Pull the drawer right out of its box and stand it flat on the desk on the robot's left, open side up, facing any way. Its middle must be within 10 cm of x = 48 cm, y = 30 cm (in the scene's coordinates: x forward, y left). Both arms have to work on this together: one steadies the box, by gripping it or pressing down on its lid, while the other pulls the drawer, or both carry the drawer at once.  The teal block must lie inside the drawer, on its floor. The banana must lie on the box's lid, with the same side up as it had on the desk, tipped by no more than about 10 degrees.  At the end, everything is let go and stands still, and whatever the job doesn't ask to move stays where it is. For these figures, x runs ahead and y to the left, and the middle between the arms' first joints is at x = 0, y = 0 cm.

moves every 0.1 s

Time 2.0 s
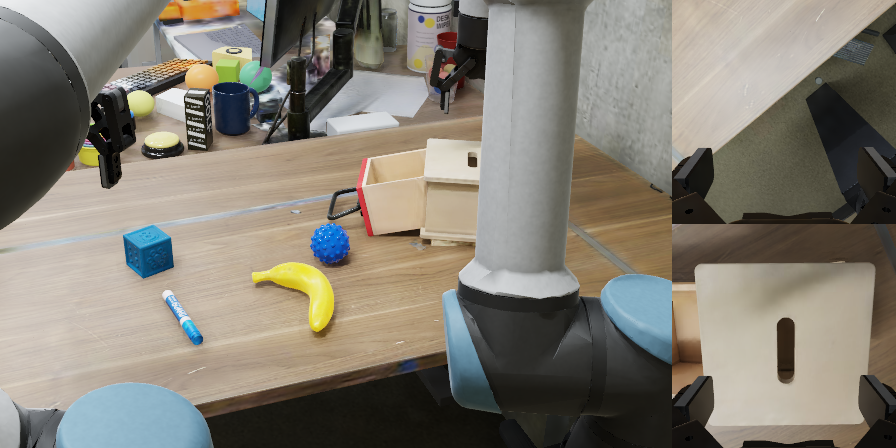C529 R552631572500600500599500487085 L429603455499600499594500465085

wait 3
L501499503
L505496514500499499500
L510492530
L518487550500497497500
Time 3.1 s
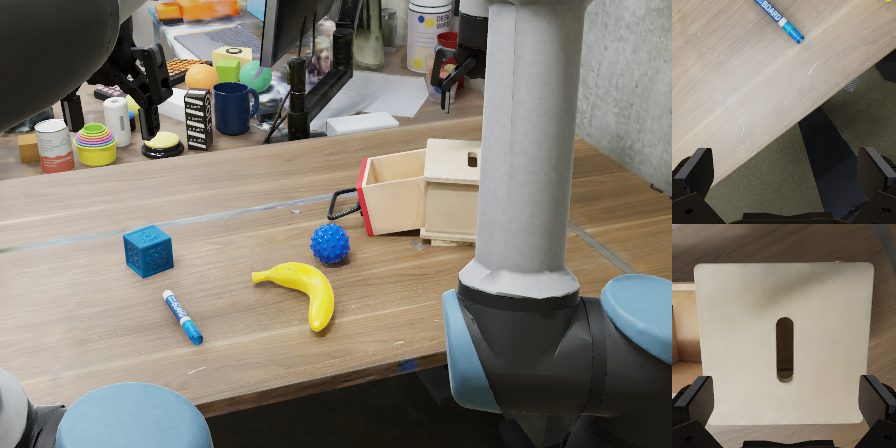C529 R552630572500600500599500487085 L437598478504600500595496469085

L546498603500495495500
L553506612500495494500
L562516620500494494500
L551515596500495495500
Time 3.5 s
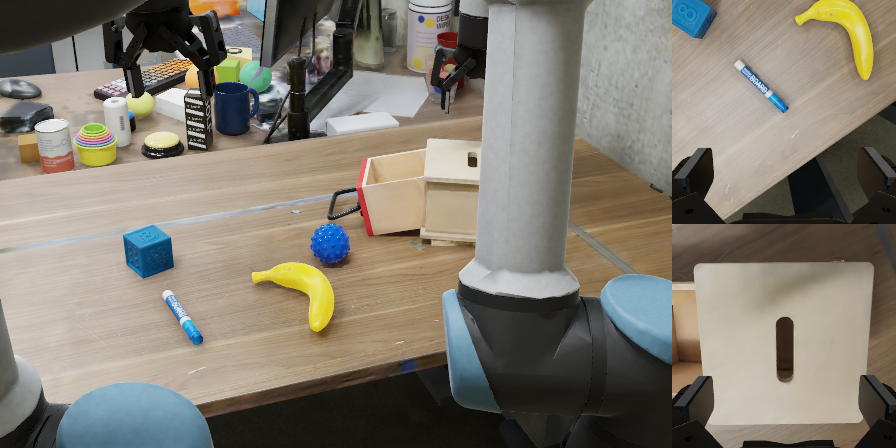C529 R552630572500600500599500487085 L448598502508600500596492473085

L562525608499495494500
L571537615499494493500
L558533592499495495500
L568545600498495494500
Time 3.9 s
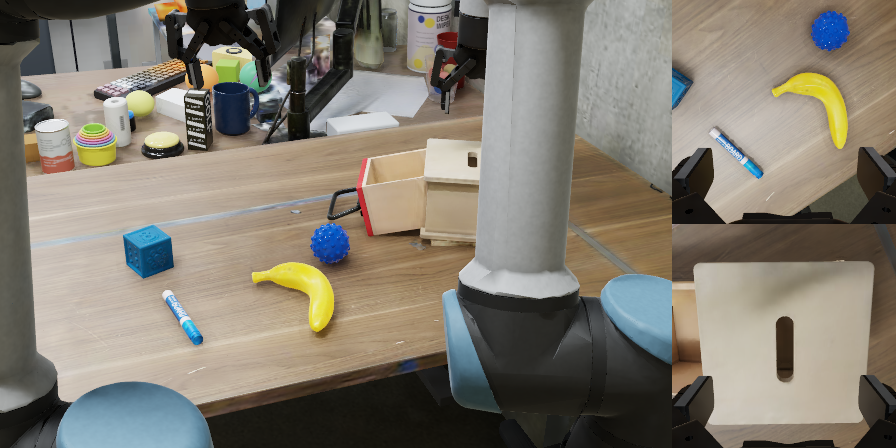C529 R552630572500600500599500487085 L464605531513599500597487478085

L575556601498495494500
L561547580498496495500
L568558582498495495500
L572566579498495495500
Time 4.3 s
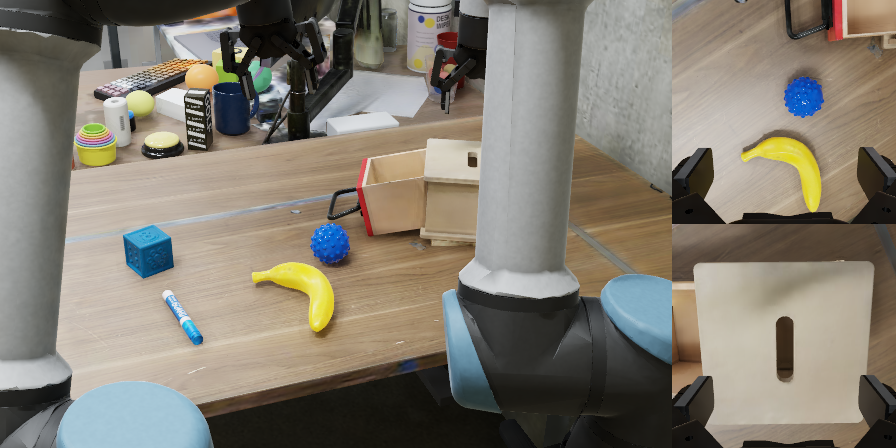C529 R552630572500600500599500487085 L480617552518598499597482482085

L576574578497495494500
L561560560498496495500
L558561553498496496500
L552557545498497496500
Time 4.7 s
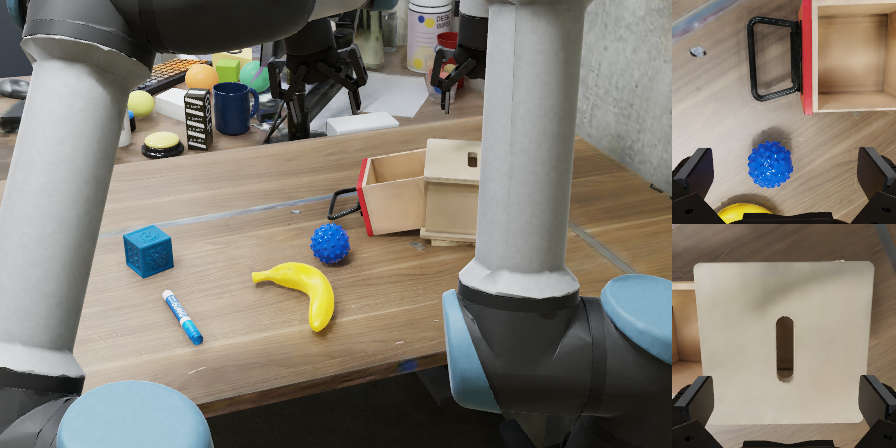C529 R552630572500600500599500487085 L495632568522598498597478486085

L547553538498497497500
L537543529498498497500
L526530519
L516519511
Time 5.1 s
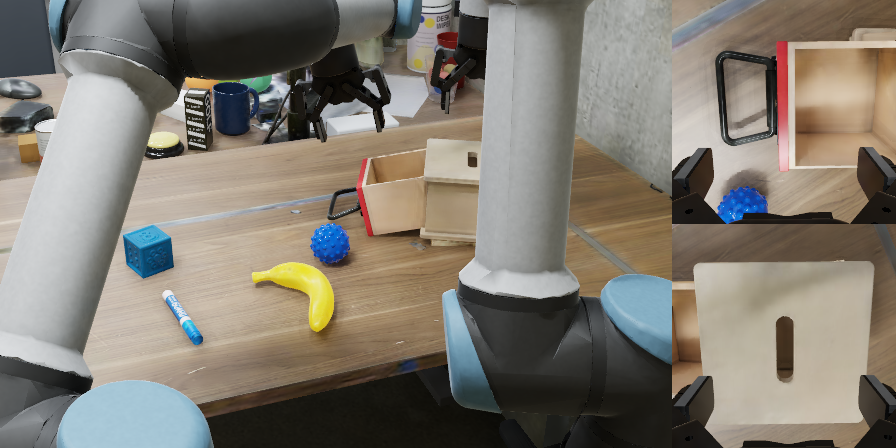C529 R552630572500600500599500487085 L504642576524597498596476488085

L509511505
L505507502
L503504501
L502503500
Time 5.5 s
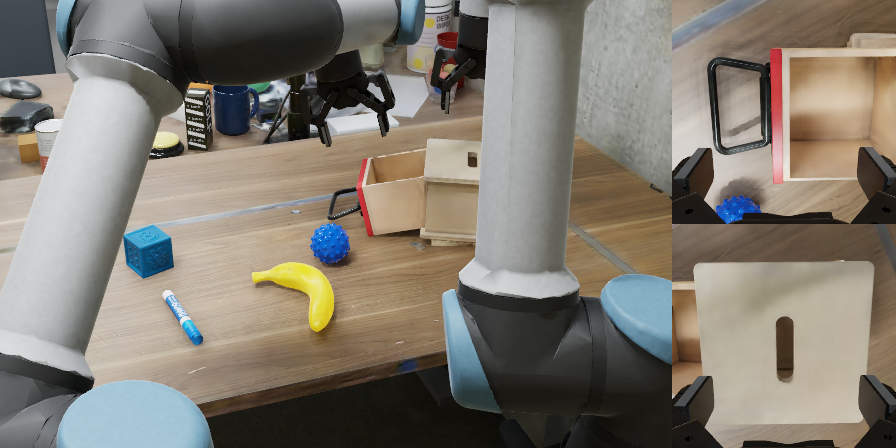C529 R552630572500600500599500487085 L506644577525597497596475488085

L501502500
hold
hold
hold
hold
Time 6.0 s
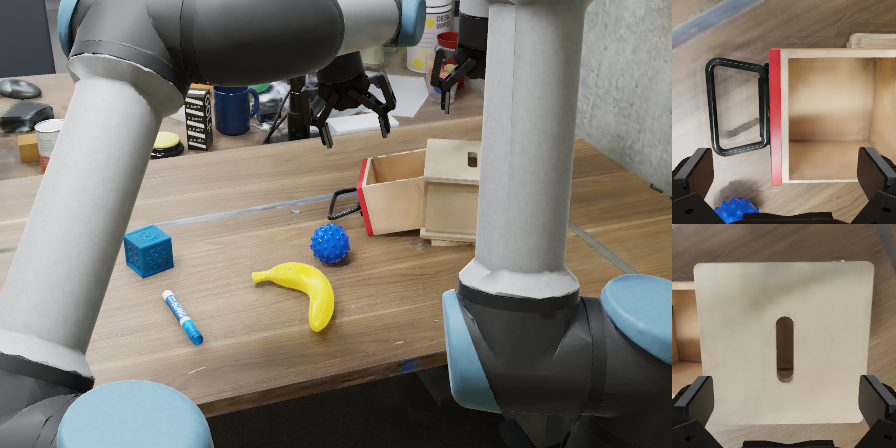C529 R552630572500600500599500487085 L506645577525597497596475488085

R501506500 L500504501500500500461
R502512500 L501508502500500500461
R503518500 L502513502500499500461
R504522500 L502517503
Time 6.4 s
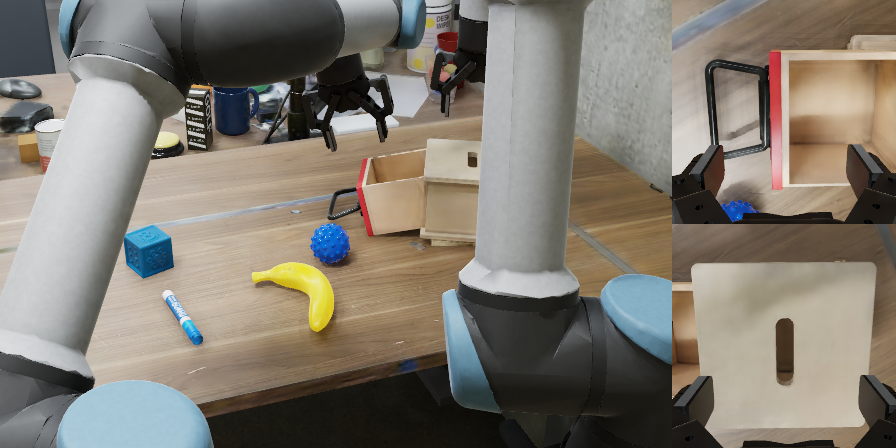C529 R553632572500600501599500487085 L506646577525597497596475489066

R505524500 L503519503500499500473
R505524500 L503520502500499501487
R505521500 L502518502
R504520499 L502518501
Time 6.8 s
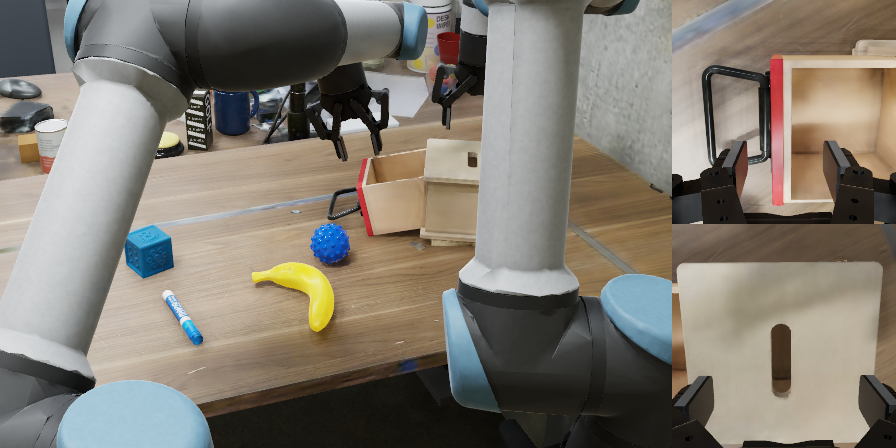C529 R553637572500600501599500487085 L507650578525597498596475489046

R503519499 L502518500
R502518499 L503518499
R502518499 L503517499
R502516500 L503516498
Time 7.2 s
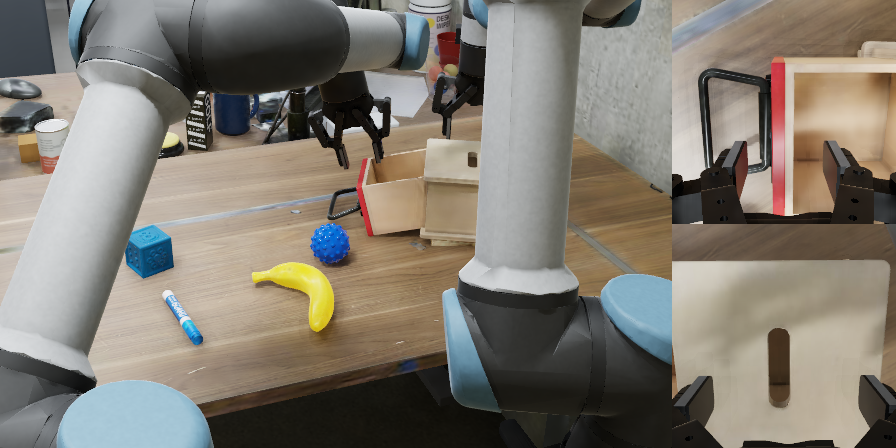C529 R554642572500600501599500487085 L508654578524597498596475489046

R502515500 L503515498
R502514500 L502514498
R501513500 L502513498
R501512499 L502512499
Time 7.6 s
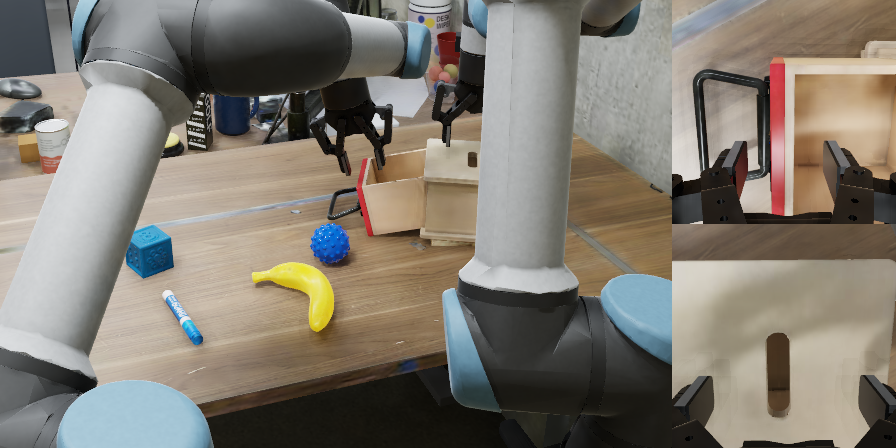C529 R554644572500600501599500487085 L509656578524597498596475489046

R501510499 L501511499
R501509499 L501511499
R501509499 L501510499
R501508499 L501509498
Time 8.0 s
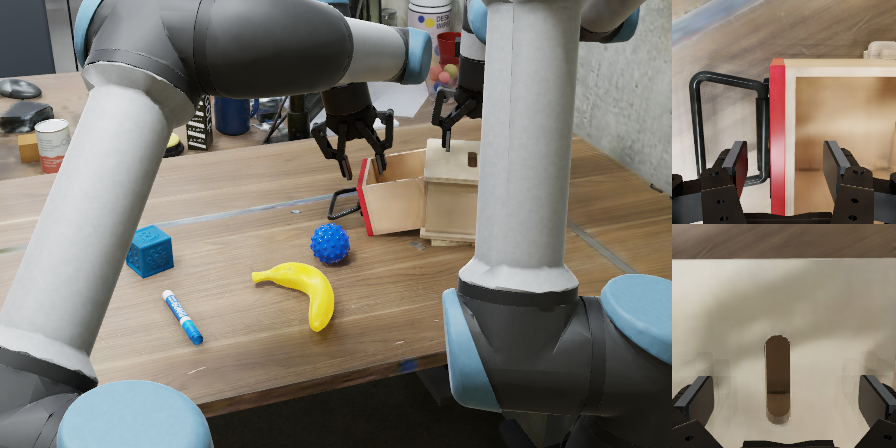C529 R554647572500600501599500487085 L509659578524597498596475489046

R501508500 L501508498
R501507500 L501508498
R501506500 L500507499
R501506499 L500507499
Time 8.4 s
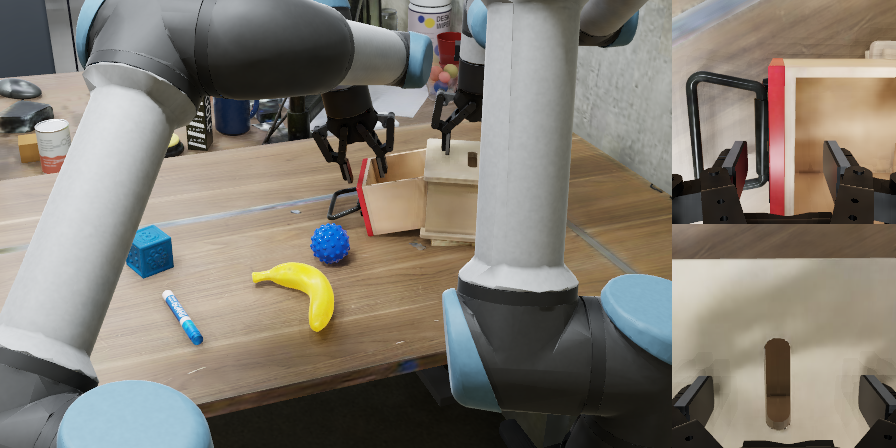C529 R554648572500600501599500487085 L509660578524597498596475489046

R501506499 L500507499
R501506499 L500507499
R501506499 L500507498
R501506499 L500507498
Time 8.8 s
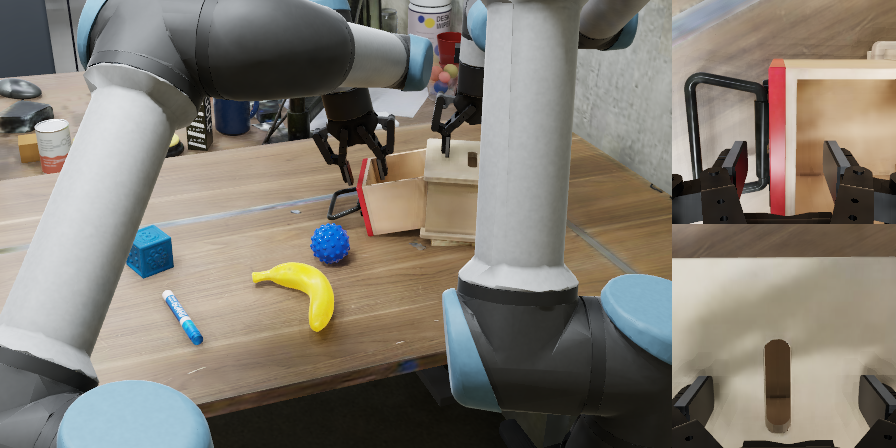C529 R554649572500600501599500487085 L510661578524597498596475489046

R501505499 L500507498
R501505500 L500507499
R501505500 L501507499
R501505500 L500506499
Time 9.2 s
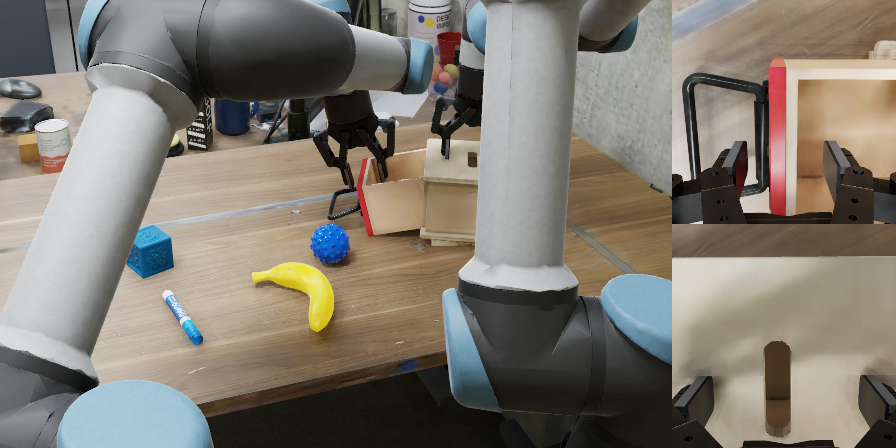C529 R554650572500600501599500487085 L510662578524597498596475489046

R501504499 L500505499
R501504499 L500504499
R501503499 L500503498
R501503499 L500502499
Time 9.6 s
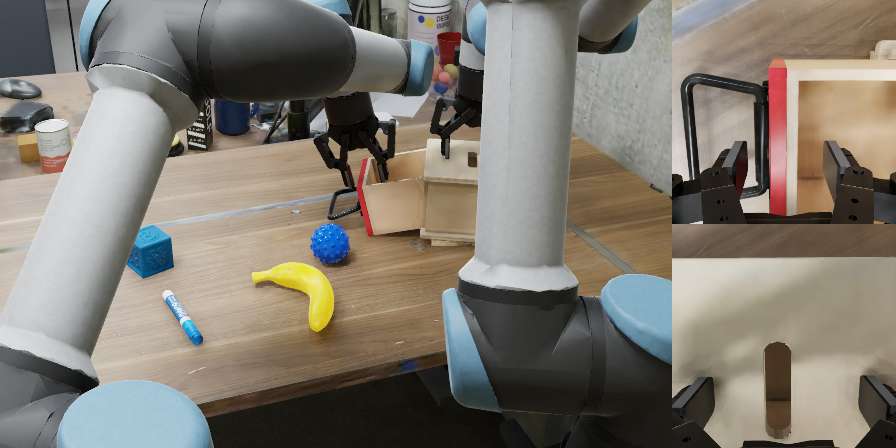C529 R554650572500600501599500487085 L510663578524597498596476489046

R501503499 L499502499
R501503499
R501503499
R501503499
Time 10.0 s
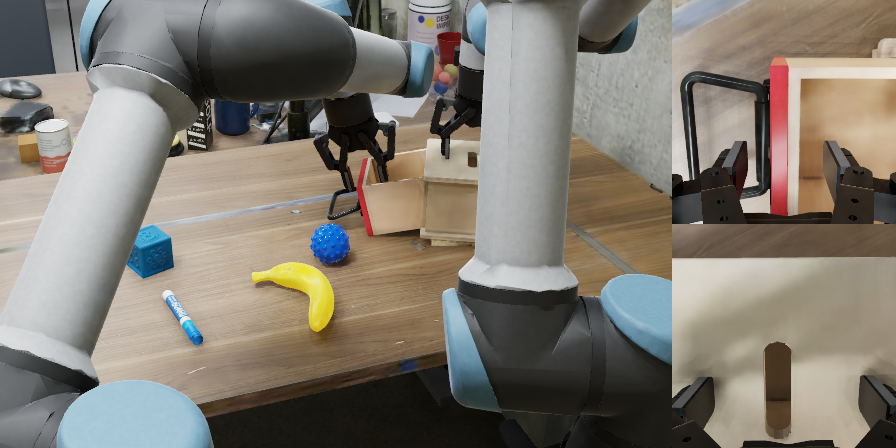C529 R554650572500600501599500487085 L510663578524597497596476490046

R501503499
R501503499
R501503499
R501503499
R501503499
R501503499 L500499500500500499460
R501503499 L500499500500500499460
R501503499 L500499500500500500460
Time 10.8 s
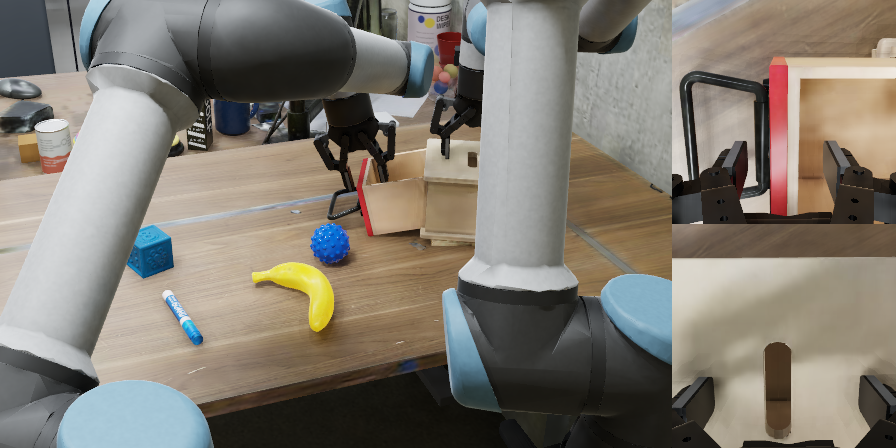C529 R554650572500600501599500487085 L510663578524597497596475490040

R501503499
R501503499 L499499500500500500467
R501503499 L500499500500500500481
R501503499 L500499500500500500486
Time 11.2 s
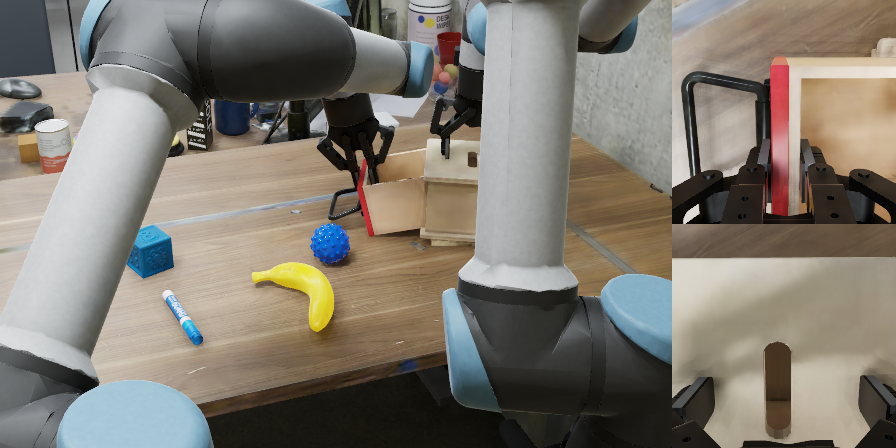C529 R554650572500600501599500487085 L510663578525597497596475489014

R501503499 L500499500500500500486
R501503499 L494497501500500503486
R501503499 L488494501501500506490
R501503499 L483492502501500509490
R501503499 L484492502501500508490
R501503499 L483489503501500509490
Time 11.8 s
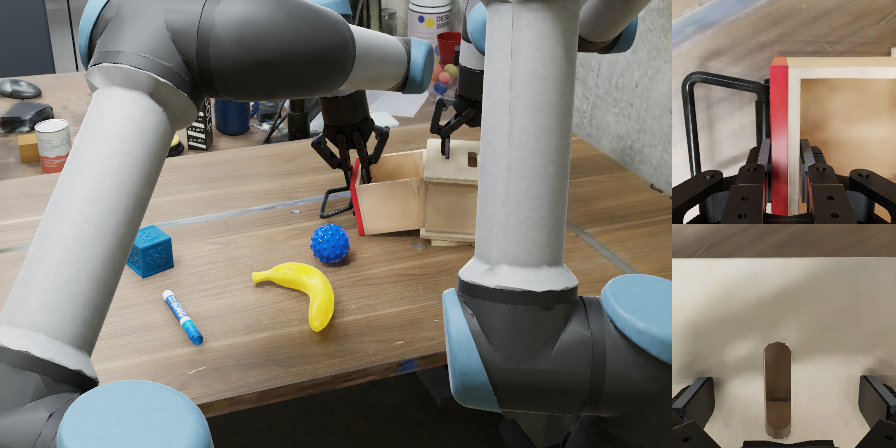C529 R554650572500600501599500487085 L506663578519598497598481490014

R501503499 L483487503502500510490
R501503499 L482485504502501511490
R501503499 L486486503502501509490
R501503499 L485485503502501509490
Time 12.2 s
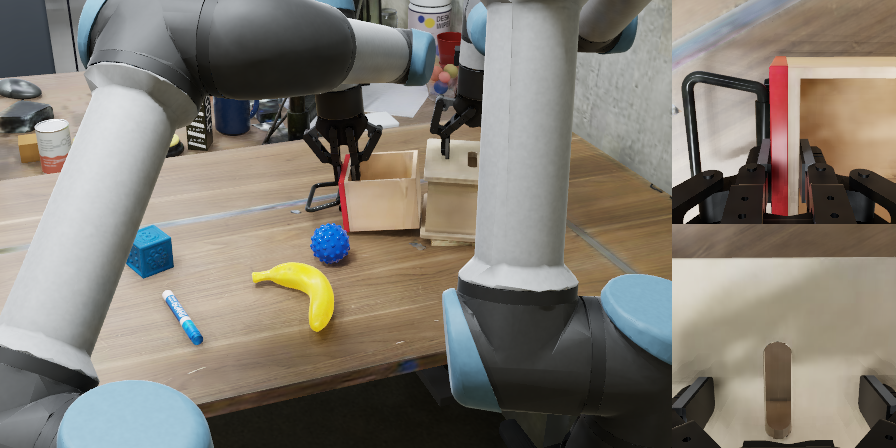C529 R554650572500600501599500487085 L502661578511599498599489490014

R501503499 L485485503502500509490
R501503499 L483484504502500510490
R501503499 L487485503502500509490
R501497499 L487483503502500506490
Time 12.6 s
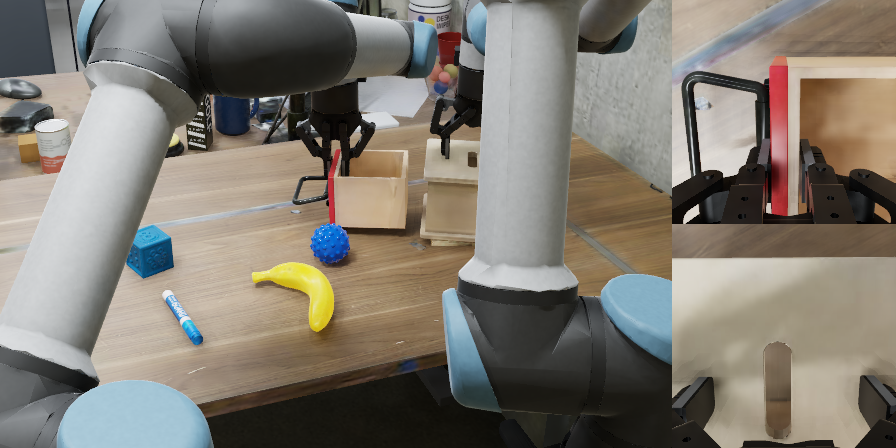C529 R554650572500600501599500487085 L497660579503600498599497489014

R501492499 L488481503502500504490
R501486499 L487479503
R501481499 L486478504
R501482500 L488481504
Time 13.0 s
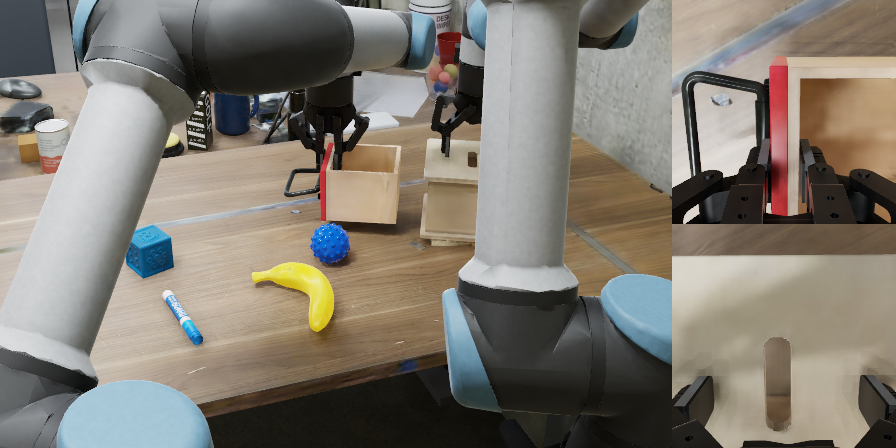C529 R554648572500600500599500487085 L494656579500600499599500489014

R502480500 L489479503
R502478501 L490477503
R502476501 L490475503
R502474501 L490473503
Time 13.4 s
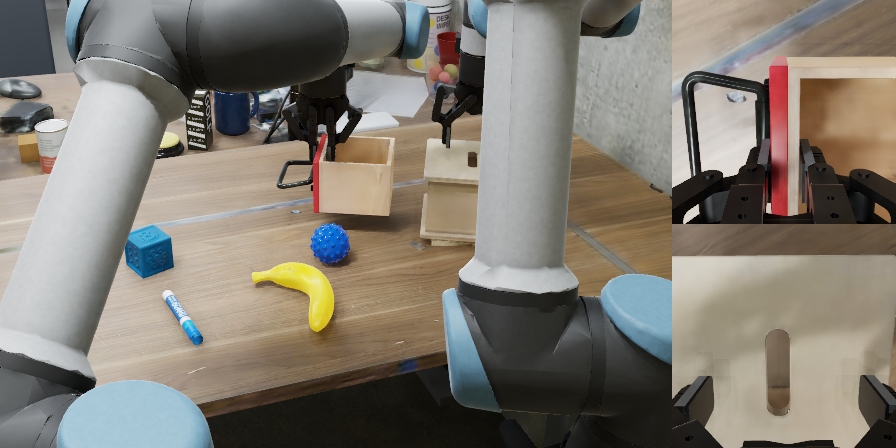C529 R554645572500600500599500487085 L491653579500600499599500489014

R501478501 L492476503
R501478501 L493475503
R501477501 L494474503
R501475501 L494472502
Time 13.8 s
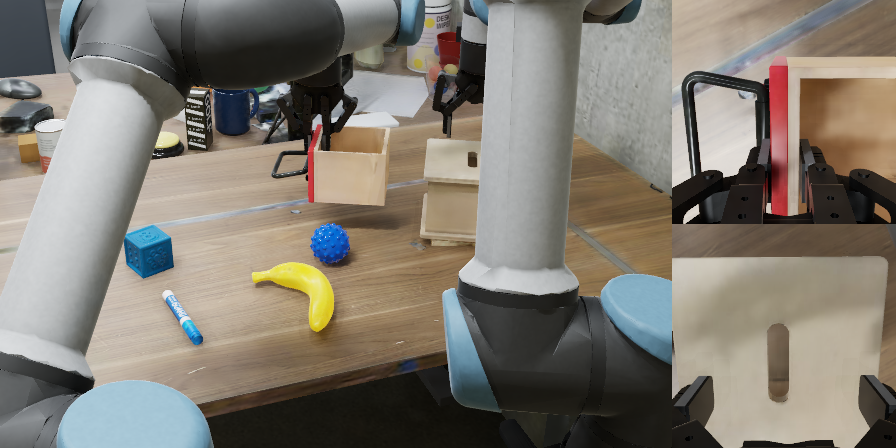C529 R554640572500600500599500487085 L489649580500600499599500489014

R501474502 L494471502
R502478502 L496475502
R502483501 L497480502
R501488501 L499485502
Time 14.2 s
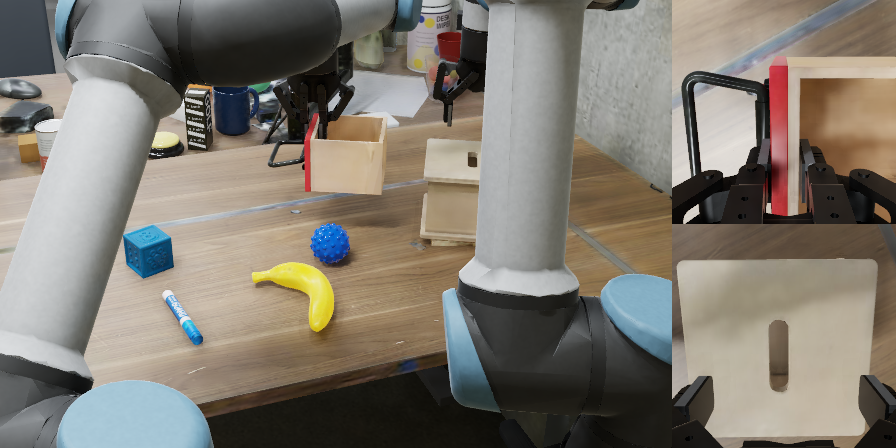C529 R554635572500600500599500487085 L488644580500600499599500489014

R501492501 L499489502
R501494501 L500491502
R501495501 L500493501
R501495501 L500495501
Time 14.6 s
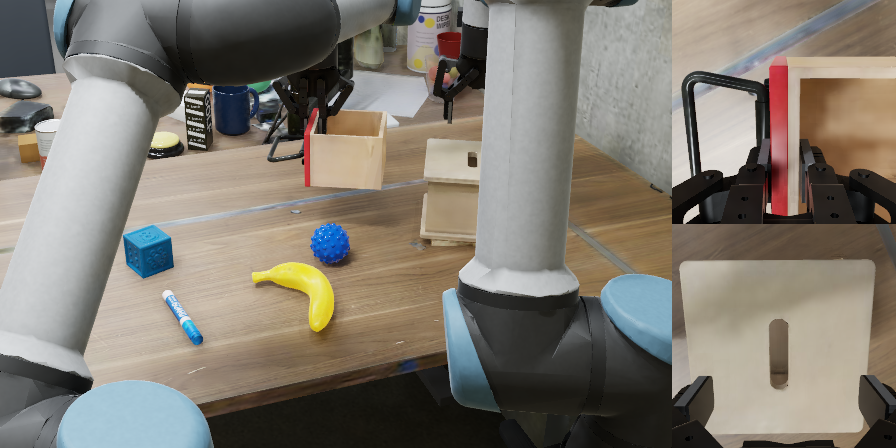C529 R554634572500600500599500487085 L488641580500600500599500489014

R501497501 L500498500
R501498501
hold
L500502500
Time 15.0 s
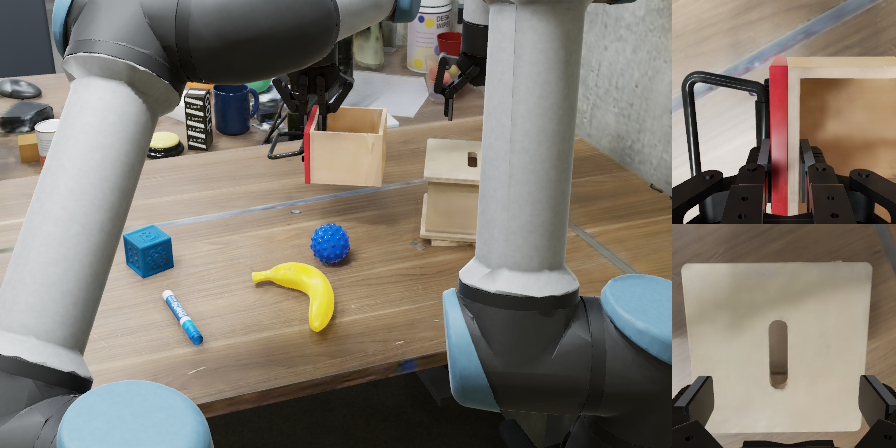C529 R554633572500600500599500487085 L488641580500600500599500489014

L500503500
L500503500
L500503500
L500503499
L500503499
L500502499
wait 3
L496500499
L482498495
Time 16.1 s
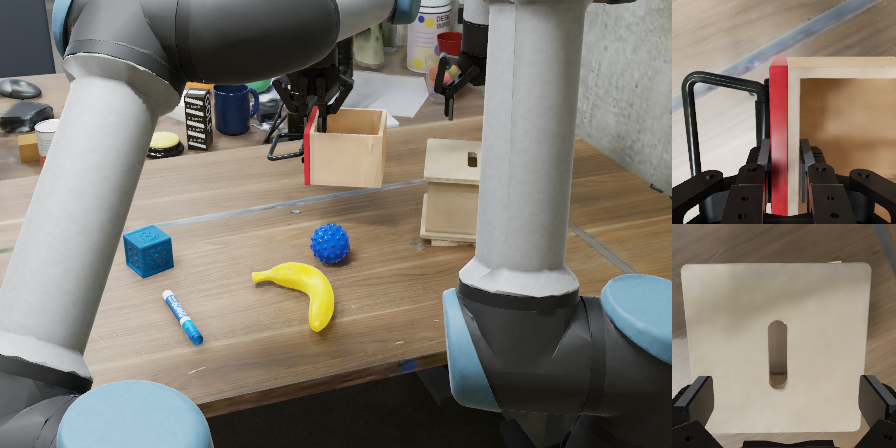C529 R554633572500600500599500487085 L488641580500600500599500489014

L462495488500499500490
L438491477500498500490
L414487465500497500490
L393485450500496500490
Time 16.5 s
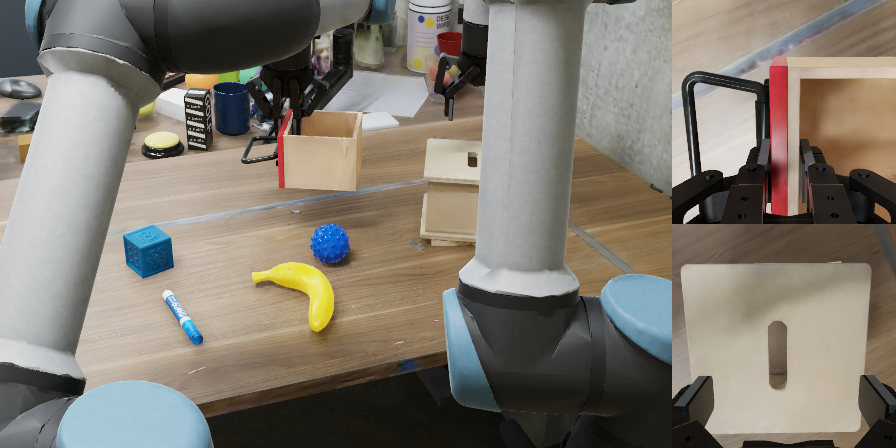C529 R554633572500600500599500487085 L478641577500600500600500490014

L377485433500495500490
L401488444501496500490
L395490430501495500490
L392492416501495500490
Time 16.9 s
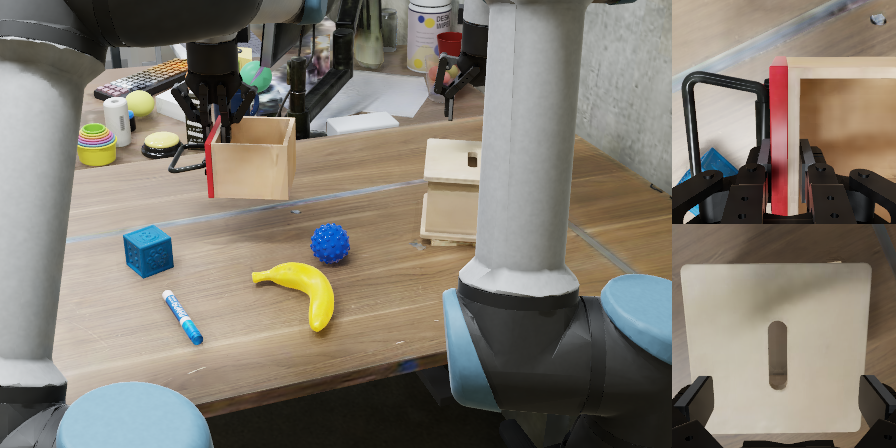C529 R554633572500600500599500487085 L451638563500600499600500494014

L415494430501496500490
L408496414501495500490
L408499399501495500490
L427500417501496500490
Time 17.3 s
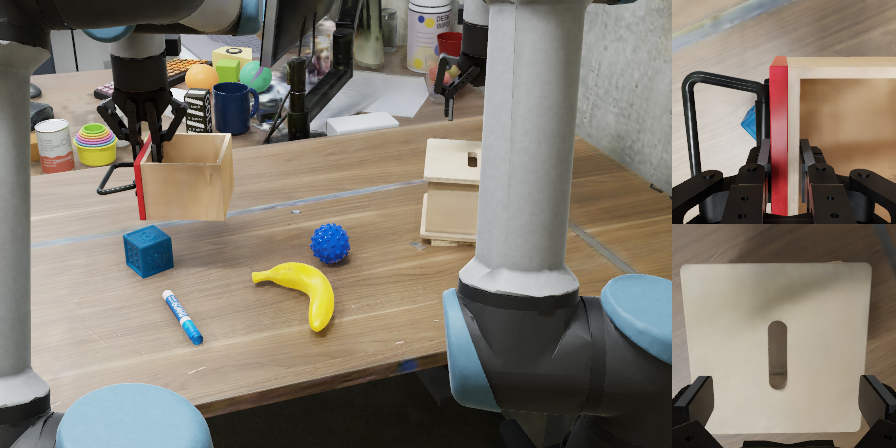C529 R554634572500600500599500487085 L428638544500600500600500498014

L426503403501496500490
L430507395500495500490
L446506415500496500490
L449508408500496500490
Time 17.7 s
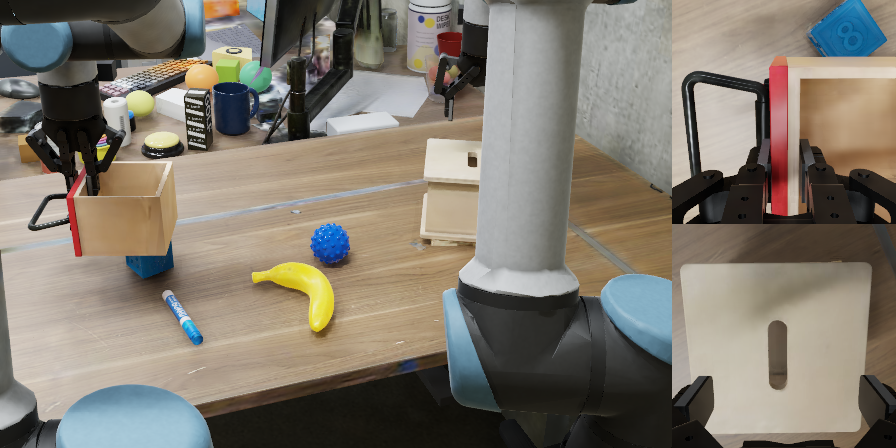C529 R554634572500600500599500487085 L409639518500600499600500502014

L454510407501496500490
L459512407501496500490
L466511415501497500490
L476509434
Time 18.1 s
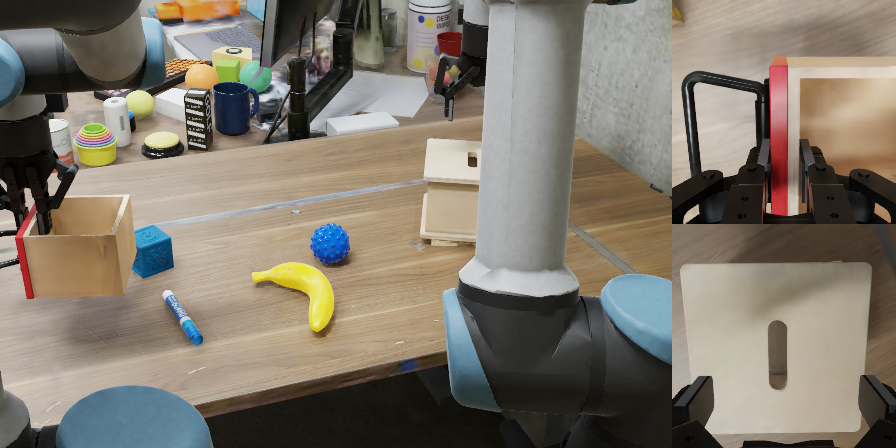C529 R554634572500600500599500487085 L400642499500600500600500505014

L485506456
L492503475
L496501487
L498499494
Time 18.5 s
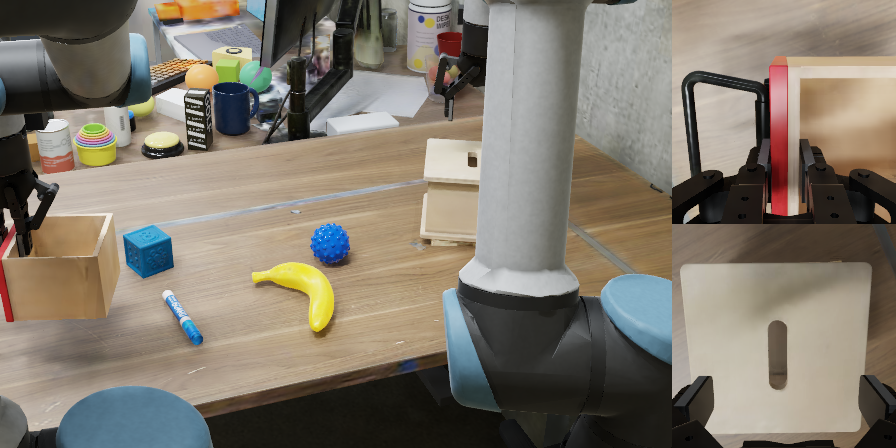C529 R554634572500600500599500487085 L396644488500600500600500506014

L499499498
hold
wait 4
R489503495500498500500
R459512480500495500500
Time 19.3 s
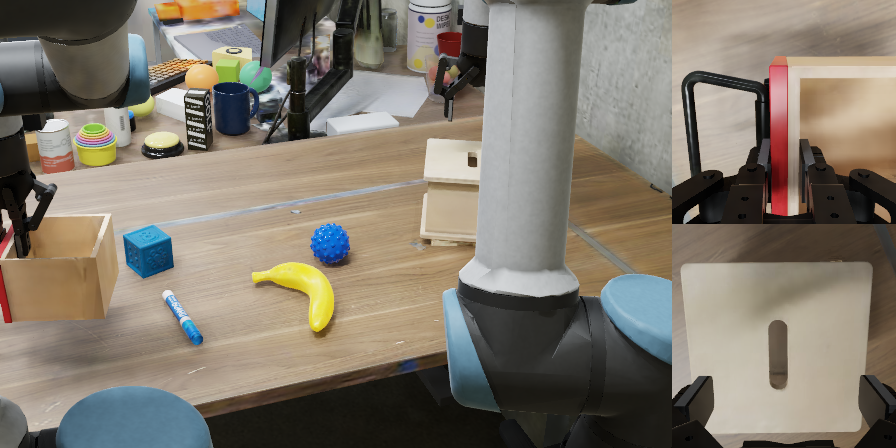C529 R553634572500600500599500487085 L396643487500600500600500506014

R419524455500490500500
R379536424500485500500
R394531431500487500500
R380538405500484500500
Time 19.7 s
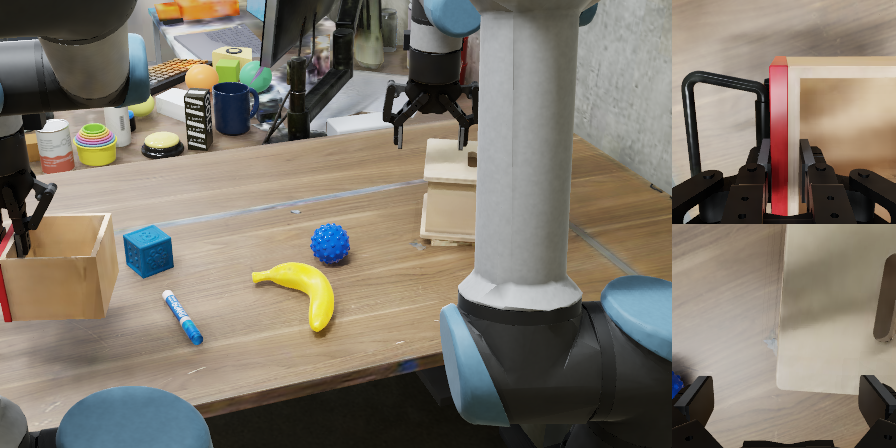C529 R531641558500600500600500497085 L396643488500600500600500506014

R413527426500488500500
R404533402500485500500
R430524424500489500500
R426529405501487500500
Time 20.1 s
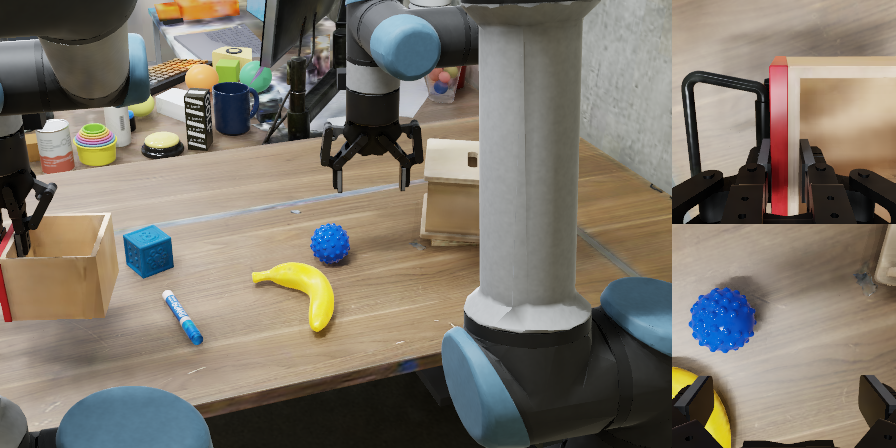C529 R509649538500600499600500508085 L396643488500600500600500506014

R432529400501486500500
R444525409501488500500
R461518432501491500500
R477511457500494500500
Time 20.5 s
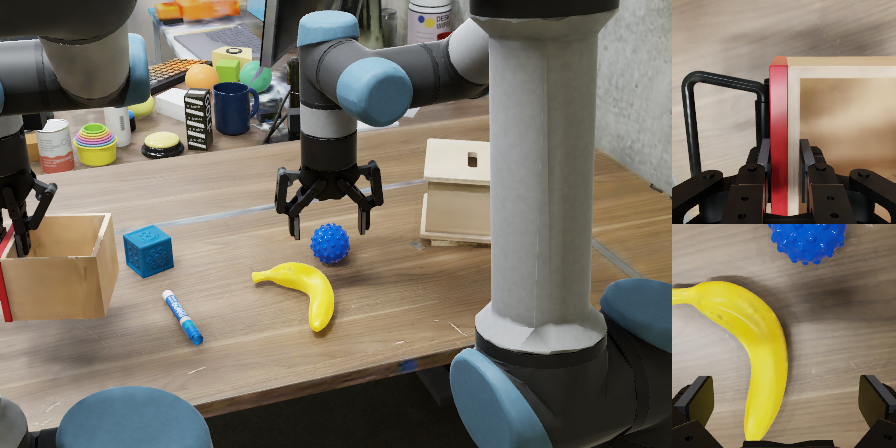C529 R495655517500600500598500518085 L396643488500600500600500506014

R488505477
R494501489
R497499496
R498499498
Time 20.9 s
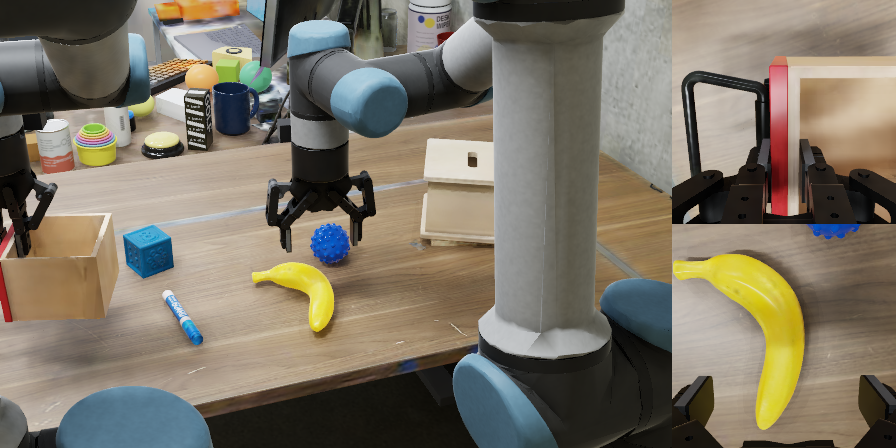C529 R493656513501600499598500520085 L396643488500600500600500506014

hold
hold
hold
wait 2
R500505502500500500475 L500506500
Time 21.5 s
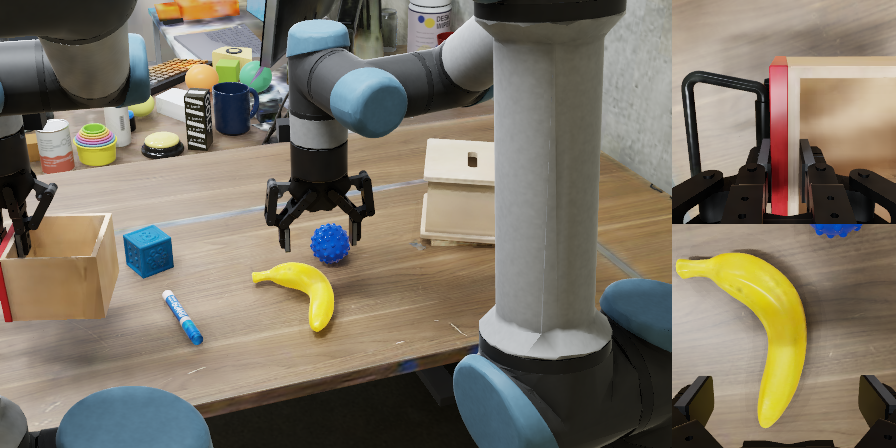C529 R492656513500600500598500520085 L396643488500600500600500506014

R500510503500500500475 L500512500
R500515503500500500475 L500517500
R500519503 L500522499
R500521503500500500487 L500524499
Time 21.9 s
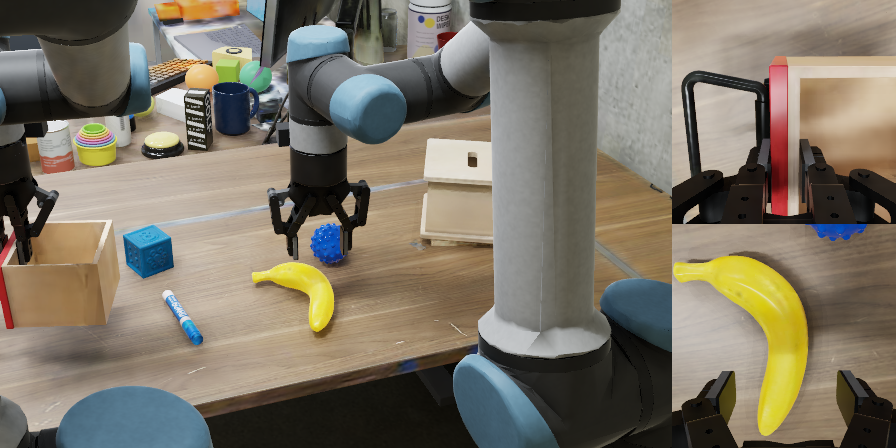C529 R492658513500600500598500520060 L396646488500600500600500506014

R500519503 L500521499
R501520502 L500521499
R501519502 L500519500
R501520501 L500519500
